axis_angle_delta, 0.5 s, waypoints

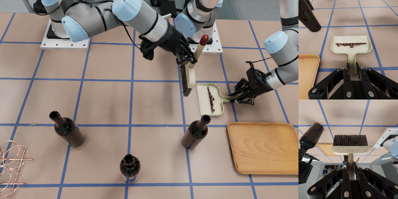R 402 230 274, 1 74 -67, -100 1 0, 20. L 420 475 23, 0 -55 -83, -100 1 0, 27. Camera 872 47 801, -49 4 -87, 1 100 4

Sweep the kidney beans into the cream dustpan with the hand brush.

right position: 0.7 -4.0 -1.1; rotation: -1.00 -0.04 0.00 6.5; gripper: 0.0
left position: 3.4 2.4 0.5; rotation: -1.00 -0.03 0.01 0.4; gripper: 0.0
